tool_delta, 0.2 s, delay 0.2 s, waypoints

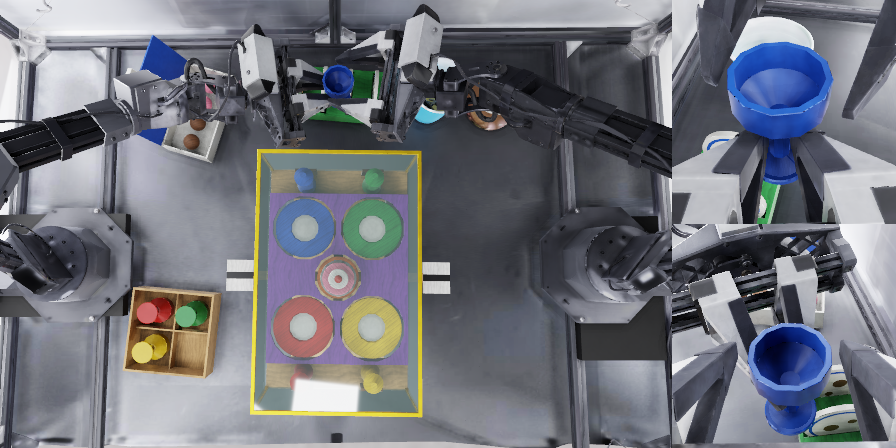R 1 636 261, -93 34 17, 18 1 98, 57. L -5 679 262, 93 33 16, 17 -1 -99, 11. Camera 865, -1 100 9, 100 1 0

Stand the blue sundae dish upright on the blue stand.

R496498436500500499458 L498500499500499499489
